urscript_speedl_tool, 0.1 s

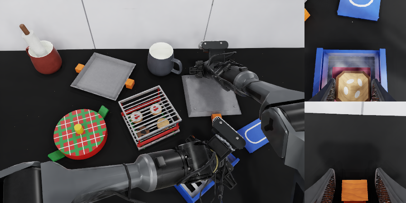R 185 608 553, -5 67 74, 100 0 6, 44. L 164 579 209, 43 84 32, 61 -1 -79, 41. Camera 628, 0 83 56, 100 0 0

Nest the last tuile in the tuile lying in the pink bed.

speedl(in_tool([0.000, 0.000, 0.000, 0.00, 0.00, 0.00]), a=5) # right
rq_move(140) # right
speedl(in_tool([-0.003, 0.002, -0.001, 0.00, 0.00, 0.00]), a=5) # left
rq_move(154) # left
